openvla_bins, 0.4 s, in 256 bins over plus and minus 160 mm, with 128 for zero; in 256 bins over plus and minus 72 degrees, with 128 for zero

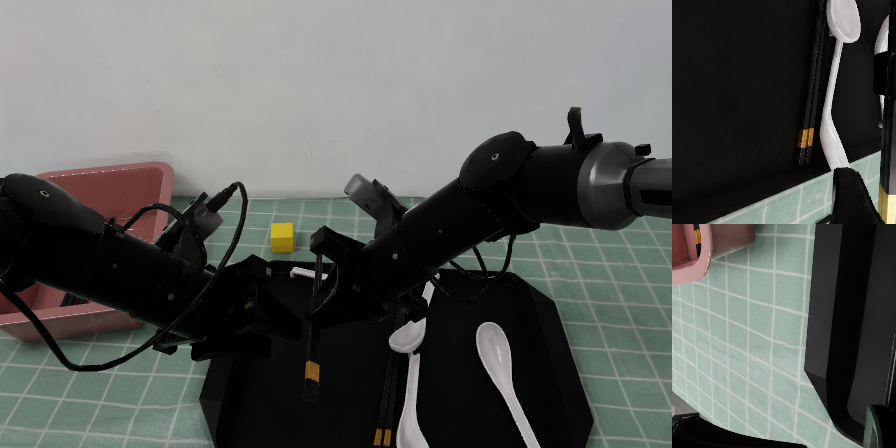R -14 88 503, -70 53 48, 72 54 45, 10. L -59 103 457, 71 45 55, 70 -52 -49, 36. Camera 529, -1 -75 -66

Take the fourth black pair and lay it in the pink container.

128 129 128 128 128 128 0 128 128 128 128 128 128 92
